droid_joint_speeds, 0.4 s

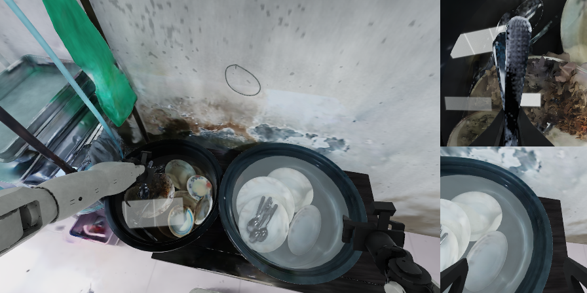R joints 35 -42 5 132 -43 -34 -36, 391 -305 1099, 78 -10 -62, 1 -99 17, 89. L joints 38 52 -80 -62 90 29 -17, 560 470 817, 29 10 -95, 4 -99 -9, 11. Torso joints -62. Base. Head 8 55. Camera 151 67 1722, 57 8 -82, 14 -99 0

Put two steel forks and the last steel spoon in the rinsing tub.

[0.00, 0.00, 0.00, 0.00, 0.00, 0.00, 0.00, 0.01, 0.00, 0.00, 0.00, 0.00, 0.00, 0.00, -0.01, 1.00, 0.000, 0.000, 0.000, 0.000, 0.00, 0.00]
